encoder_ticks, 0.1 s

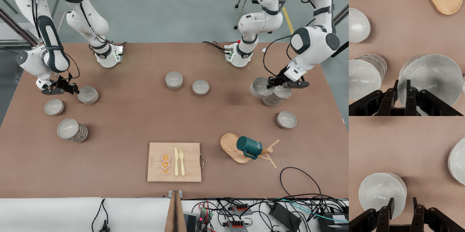R joints -19 -6 -9 -157 11 147 -39, 335 -686 92, -2 13 -99, 3 -99 -13, 41. L joints 5 -25 6 -151 -5 124 11, 374 580 224, -2 -13 -99, 5 -99 13, 19. Camera 875 6 1047, -35 0 -94, 0 100 0
1827,1978,1943,259,2174,3716,1605,41,2108,1764,2115,330,1991,3461,2175,19

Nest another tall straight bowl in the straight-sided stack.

1827,1978,1943,259,2175,3717,1605,41,2141,1746,2165,339,2022,3429,2248,0
